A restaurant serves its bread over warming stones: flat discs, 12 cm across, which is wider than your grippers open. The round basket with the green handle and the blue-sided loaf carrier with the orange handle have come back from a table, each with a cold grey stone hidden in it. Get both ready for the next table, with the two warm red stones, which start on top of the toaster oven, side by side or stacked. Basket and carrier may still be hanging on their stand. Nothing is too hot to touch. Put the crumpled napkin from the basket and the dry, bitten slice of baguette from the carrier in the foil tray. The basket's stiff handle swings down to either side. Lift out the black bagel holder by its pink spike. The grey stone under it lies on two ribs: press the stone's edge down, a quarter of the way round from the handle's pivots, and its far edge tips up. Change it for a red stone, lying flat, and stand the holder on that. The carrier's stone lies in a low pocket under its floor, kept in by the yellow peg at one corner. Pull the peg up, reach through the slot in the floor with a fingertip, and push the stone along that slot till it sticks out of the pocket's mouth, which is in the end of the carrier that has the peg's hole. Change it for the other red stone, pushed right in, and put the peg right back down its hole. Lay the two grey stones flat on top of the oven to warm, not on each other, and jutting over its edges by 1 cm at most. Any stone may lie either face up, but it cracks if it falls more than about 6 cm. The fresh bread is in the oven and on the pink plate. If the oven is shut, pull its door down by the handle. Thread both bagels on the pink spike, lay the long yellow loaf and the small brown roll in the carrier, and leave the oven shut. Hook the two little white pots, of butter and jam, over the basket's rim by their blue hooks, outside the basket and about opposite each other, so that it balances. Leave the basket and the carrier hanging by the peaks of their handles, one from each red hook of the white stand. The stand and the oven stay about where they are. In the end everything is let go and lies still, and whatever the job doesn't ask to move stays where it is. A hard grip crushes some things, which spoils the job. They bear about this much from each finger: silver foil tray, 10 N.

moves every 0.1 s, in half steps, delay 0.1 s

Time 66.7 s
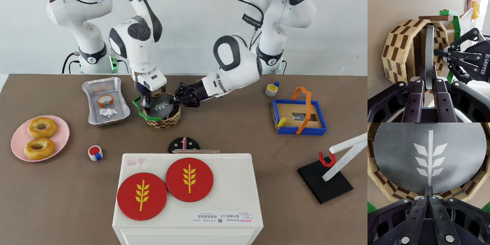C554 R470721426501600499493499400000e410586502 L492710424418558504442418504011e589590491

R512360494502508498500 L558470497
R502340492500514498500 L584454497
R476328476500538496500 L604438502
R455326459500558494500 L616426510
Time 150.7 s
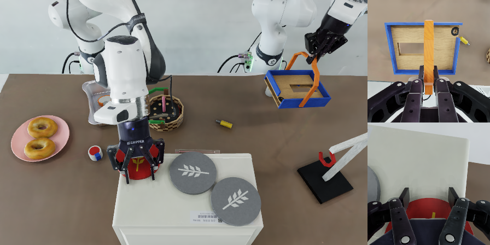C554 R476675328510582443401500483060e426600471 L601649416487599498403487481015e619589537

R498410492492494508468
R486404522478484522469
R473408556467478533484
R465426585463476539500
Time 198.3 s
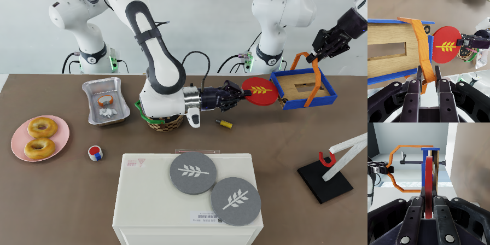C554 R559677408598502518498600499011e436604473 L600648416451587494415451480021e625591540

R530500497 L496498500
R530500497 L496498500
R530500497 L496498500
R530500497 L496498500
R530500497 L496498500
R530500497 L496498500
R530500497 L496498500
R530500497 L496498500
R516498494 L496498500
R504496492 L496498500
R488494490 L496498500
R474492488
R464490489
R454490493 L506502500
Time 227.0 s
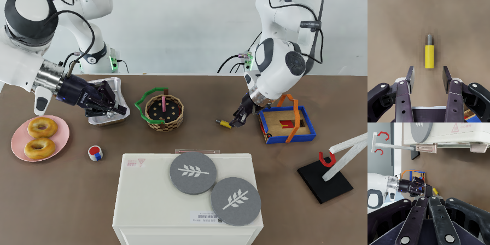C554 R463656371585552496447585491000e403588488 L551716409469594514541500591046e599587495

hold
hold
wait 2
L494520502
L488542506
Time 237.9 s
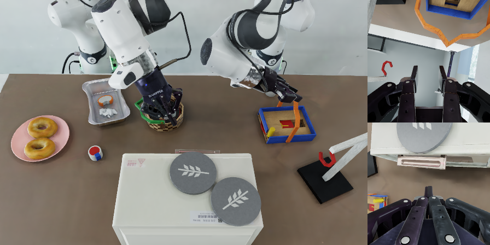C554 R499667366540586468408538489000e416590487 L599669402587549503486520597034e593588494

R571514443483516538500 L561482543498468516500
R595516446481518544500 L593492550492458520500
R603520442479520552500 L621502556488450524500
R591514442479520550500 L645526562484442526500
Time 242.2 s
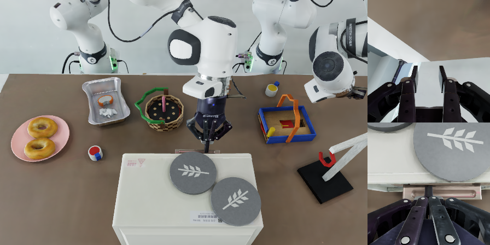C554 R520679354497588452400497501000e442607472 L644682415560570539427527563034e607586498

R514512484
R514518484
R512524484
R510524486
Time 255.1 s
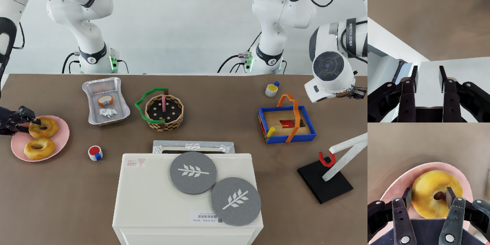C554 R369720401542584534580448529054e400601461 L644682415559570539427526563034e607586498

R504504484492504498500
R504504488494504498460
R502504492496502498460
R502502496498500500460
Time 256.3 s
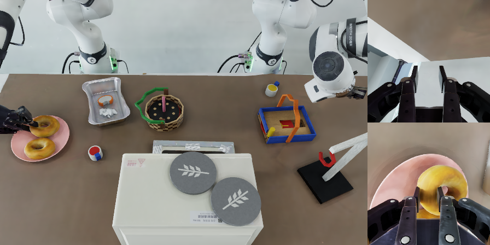C554 R371715398545585529579448531027e400599465 L644682415559570539427526563034e607586498

R560384519502454502490
R602398526502426504490
R632412530500402506490
R653426533498386506490
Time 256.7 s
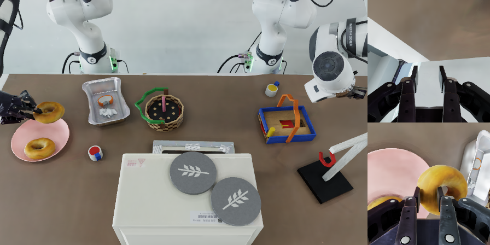C554 R385698402537584539565447554027e401593476 L644682415559570539427526563034e607586498

R659434535498380504490
R657446537498380504490
R649456539498380504490
R645468536500380504490
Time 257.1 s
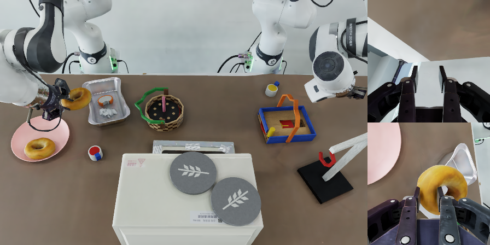C554 R415690406509586551519449584027e406590483 L644682415559570539427526563034e607586498

R647476533500380504490
R648482529500380504490
R650484523500380506490
R654484513500380506490
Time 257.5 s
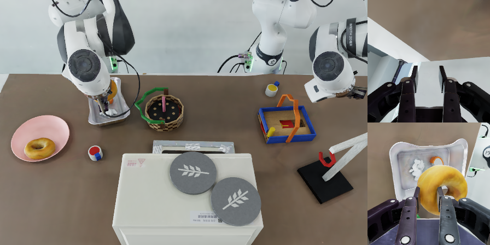C554 R442689415480587546465450579027e413589487 L644682415559570539427526563034e607586498

R658486505498380506490
R664490495498380506490
R668496489498382506490
R664500485498388508490
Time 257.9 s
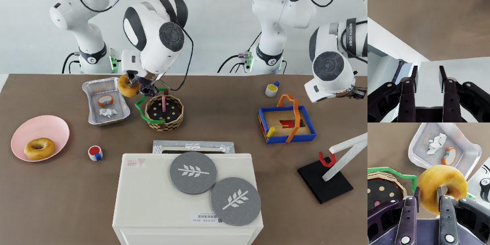C554 R469687421459588525423453543027e422590489 L644682415559570539427526563034e607586498

R660502481498394508490
R630508474498414508490
R603510470498432508490
R561520463496458508490
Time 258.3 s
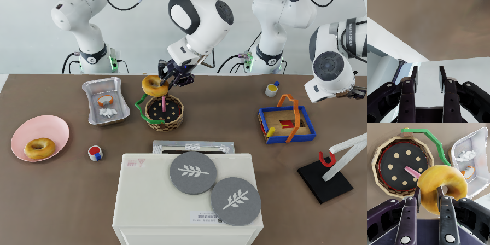C554 R489688425453588504412453505026e429593490 L644682415559570539427526563034e607586498

R533530459496476508490
R513522458496490508490
R505514462496494508490
R503506464496498508490
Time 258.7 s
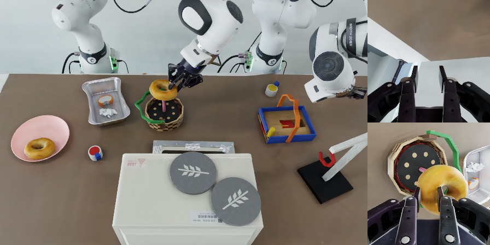C554 R495691424453588498412453493026e433594490 L644682415559570539427526563034e607586498

R503500464494498506490
R503500464494498506490
R503500464494498506490
R505500470496500506490
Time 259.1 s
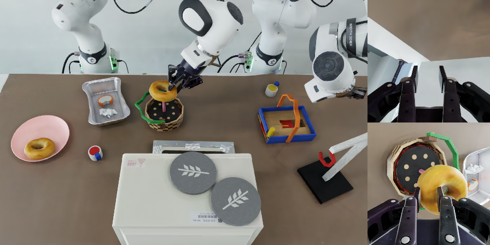C554 R494691423452588496413452492026e434595489 L644682415559570539427526563034e607586498

R504502480
R504500490
hold
R498494504
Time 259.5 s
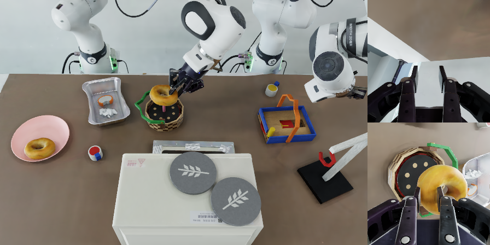C554 R495692419451587496413450493026e436596487 L644682415559570539427526563034e607586498

R496494506
R496494504
R496496504
R496498504
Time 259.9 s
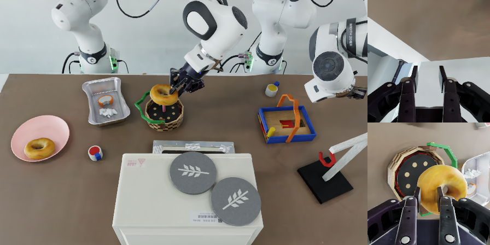C554 R495692420450586496414450493026e436597487 L644682415559570539427526563034e607586498

R496498504
R496498502
R496498502
R496498502
R498504504
R500510506502500496490
R500520506
R500528506
R500536506
R502542506
R504554506
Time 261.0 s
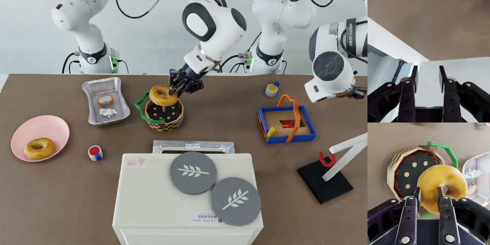C554 R495693420450586496414450493026e436597487 L644682415559570539427526563034e607586498

R506562504
R506572504
R508576502
R508572502
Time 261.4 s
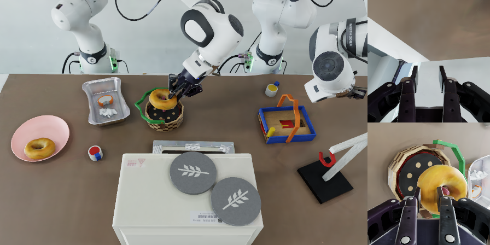C554 R494701420450587496414450491026e437597486 L644682415559570539427526563034e607586498

R508564500
R508546500
R508532500
R508522500
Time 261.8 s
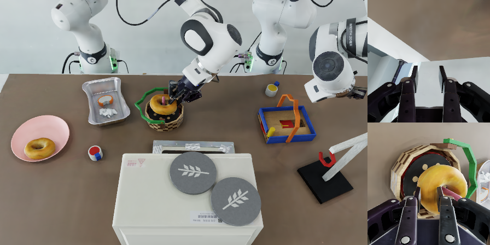C554 R494706421450587497414450491025e439599485 L644682415559570539427526563034e607586498

R508518500
R506516500498502498519
R502512502500502498519
R502508502500502500519
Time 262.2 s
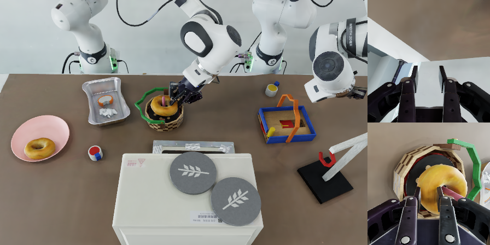C554 R495708420451587496413451492032e439599485 L644682415559570539427526563034e607586498

R500504500500502500513
R514478502
R528454502
R544424503
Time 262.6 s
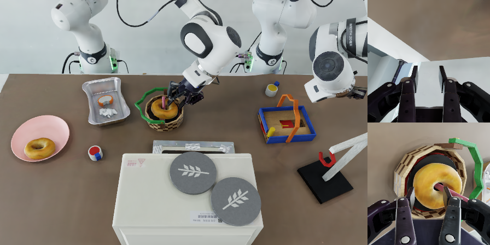C554 R496708420451587496413451493045e439599485 L644682415559570539427526563034e607586498

R552400505
R526404498502498500509
R500418494502496500509
R436446481502490498508
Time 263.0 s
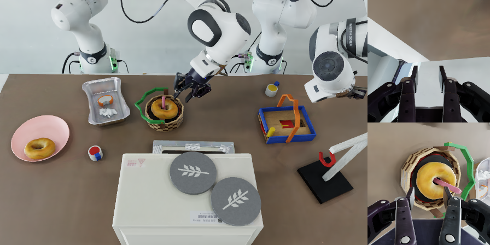C554 R501697420452588495413452494049e439599485 L644682415559570539427526563034e607586498

R383462468502484498500
R331474455500480496500
R301480451498476494500
R289484456498474492500
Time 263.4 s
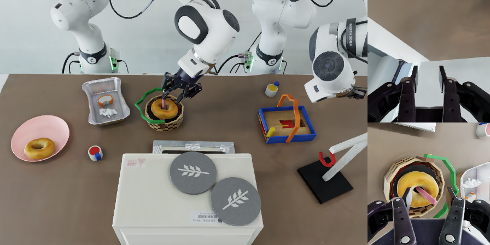C554 R485694411454588492413453489054e429594488 L644682415559570539427526563034e607586498

R287484464498472492500
R293486468498472492500
R297488469496472492500
R303496467496472492500
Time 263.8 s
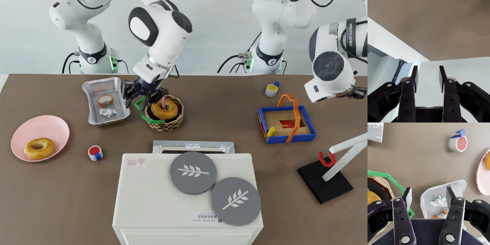C554 R454693402458589485413455480054e412587496 L644682415559570539427526563034e607586498

R305502467496472492500
R311516467496472492500
R315528467496472492500
R321544467496472492500
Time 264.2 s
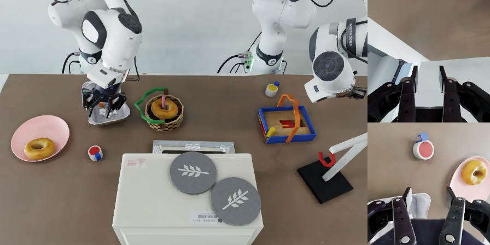C554 R425696393463590478414458471054e400585502 L644682415559570539427526563034e607586498

R327556467496474494500
R344560469496476494500
R362560470498476496500
R396550474498480498500
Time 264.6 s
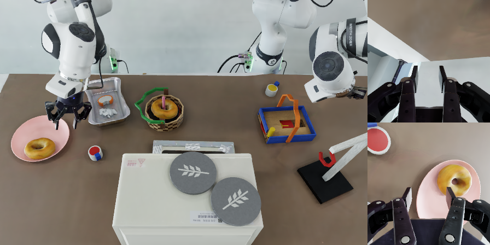C554 R399705388470591472416461463054e395585503 L644682415559570539427526563034e607586498

R424540477500484502500
R458524483500490504500
R480512488502492504500
R490502490502494504500
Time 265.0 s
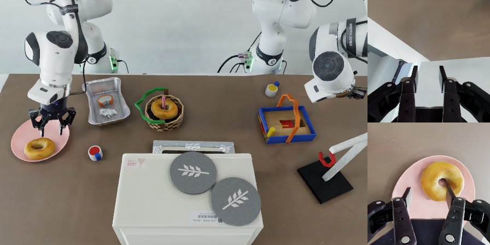C554 R391710386472591470417461460054e395585500 L644682415559570539427526563034e607586498

R490496490500494504500
R490494490
R490494490
R490496490
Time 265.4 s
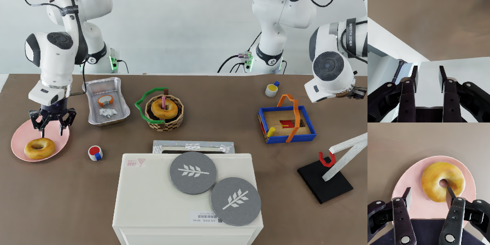C554 R391711386472591470418461459054e395586499 L644682415559570539427526563034e607586498

R492496492
R496496492
R500498494
R502500496
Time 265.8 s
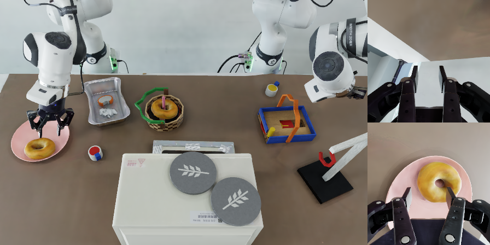C554 R389710385471591469419460458054e395586499 L644682415559570539427526563034e607586498

hold
hold
hold
hold
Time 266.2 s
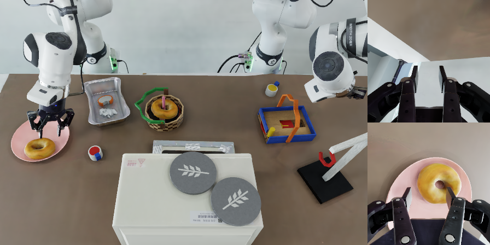C554 R390710385471591469419460457054e395586499 L644682415559570539427526563034e607586498

hold
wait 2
R500492498500518498500
R498484494500536498500
R496470488498568496500
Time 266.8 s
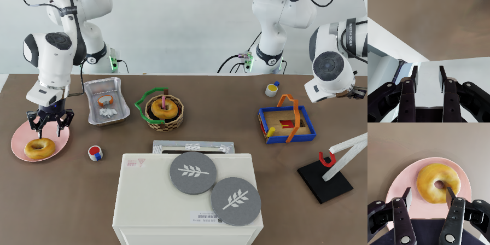C554 R389710384470591470418459460054e396586499 L644682415559570539427526563034e607586498

R502460482498594496500
R506460474498610494500
R509464464498618492500
R505484454500622490500
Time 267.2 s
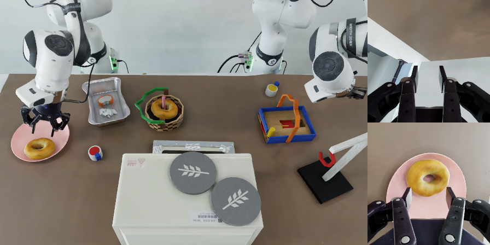C554 R387703383461591484408461501054e398586495 L644682415559570539427526563034e607586498

R501500446502622488500
R499524444506620486500
R497540446510620484500
R495548452512608484500
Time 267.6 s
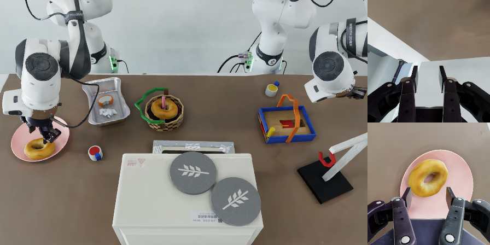C554 R387701376466594511428467561054e406592479 L644682415559570539427526563034e607586498

R497550458514598484500
R501542468512576486500
R506530476508558486500
R510516486504536488500
